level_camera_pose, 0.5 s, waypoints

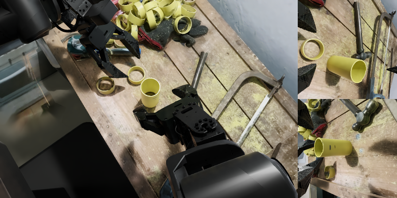R 18 571 190, -30 75 59, -89 0 -45, 78. L -45 661 306, 62 70 -36, -47 -3 -88, 66. Camera 707, 0 95 31, 100 0 0
R505643298470575559411500455078 L489665326562570464453497412066

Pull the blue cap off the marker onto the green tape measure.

R505642298470575559411500455078 L462660345550587499499500400038
